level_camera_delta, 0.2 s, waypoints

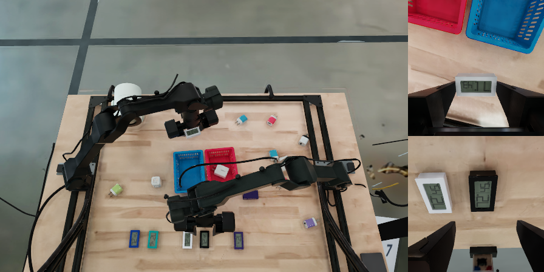R -7 953 88, -1 92 -40, 100 0 -2, 53. L -52 934 449, -1 100 0, -94 -1 -33, 57. Camera 1031, -1 91 42, 100 1 0

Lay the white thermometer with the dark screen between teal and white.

R503499504502495505501 L500500500500500500485
